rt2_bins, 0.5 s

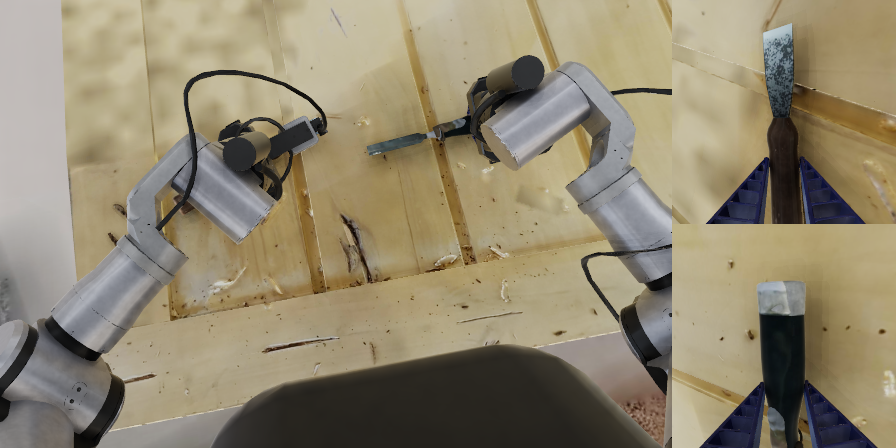R 533 -305 30, 47 -13 -87, -88 -10 -46, 34. L 538 45 24, 53 -19 -83, -83 -32 -45, 28. Camera 138 -3 805, 32 -6 -94, -18 -98 0

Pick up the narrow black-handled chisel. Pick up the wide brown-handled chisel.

0 128 128 123 128 128 128 255 129 129 124 128 128 128 255
